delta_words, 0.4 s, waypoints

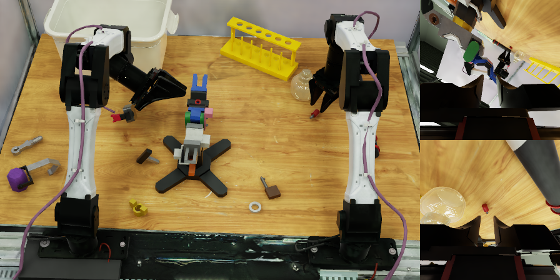R 301 1151 1099, 0 100 -1, 61 -1 -79, 29. L -79 1047 1039, 83 43 -35, 7 53 84, 32. Camera 1199, 0 77 64, 100 0 0

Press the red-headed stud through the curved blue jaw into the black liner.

R left 2 down 25 away 5 tipaway 1 open 1 L right 8 down 3 tipaway 0 close 1
